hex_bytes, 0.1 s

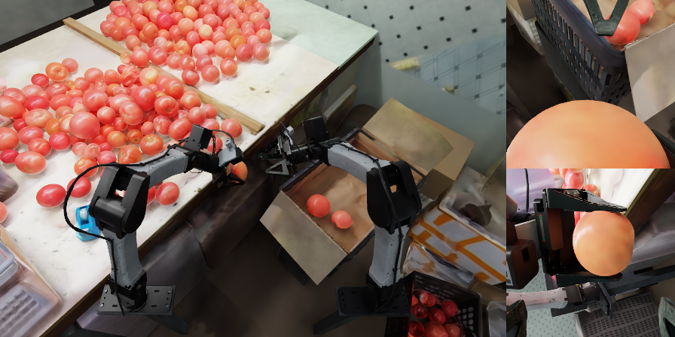R 58 763 544, -94 32 -9, 32 95 0, 87. L -30 817 542, 80 59 10, 16 -5 -99, 75. Camera 923, 2 82 57, 100 -2 0

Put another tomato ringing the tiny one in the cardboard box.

8018047FB8008008001AF8067F77FE8088098023F9
